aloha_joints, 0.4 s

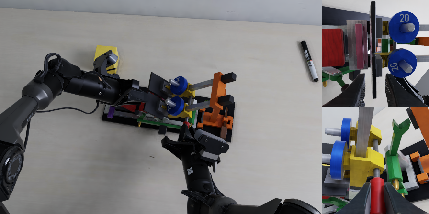R joints 61 106 -34 59 -52 15, 314 -50 104, 90 20 -39, -5 -83 -56, 15. L joints -9 109 -70 -64 58 29, 373 79 149, 13 -77 -63, -6 -64 77, 24. Camera -1 -14 951, 40 4 -91, 10 -99 0
[-0.151, 1.901, -1.220, -1.109, 1.006, 0.502, 0.24, 1.067, 1.852, -0.602, 1.033, -0.905, 0.263, 0.15]

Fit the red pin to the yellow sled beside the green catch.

[-0.151, 1.901, -1.220, -1.109, 1.006, 0.502, 0.25, 1.050, 1.850, -0.646, 1.087, -0.861, 0.139, 0.00]
